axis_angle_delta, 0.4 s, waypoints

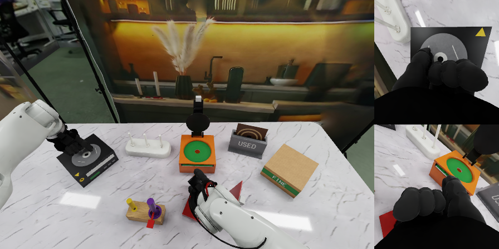R 428 -68 93, 100 -6 0, -1 -26 97, 0, tips 13 -142 183, 12 -160 185, 10 -130 121, 20 -128 110, 29 -125 98. L 553 394 101, 10 -86 -49, -4 49 -87, 0, tips -21 154 175, -28 168 177, -16 137 116, -2 136 108, 9 134 100. Camera 74 -30 702, 71 1 -71, -1 -100 -2

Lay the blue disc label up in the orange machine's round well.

right position: 0.0 0.0 0.0; thumb: 0.0 0.0 0.0; index: 0.0 0.0 0.0
left position: -3.7 2.9 -0.6; rotation: 0.41 0.90 0.14 1.1; thumb: -0.1 0.1 0.0; index: 0.0 0.1 0.0
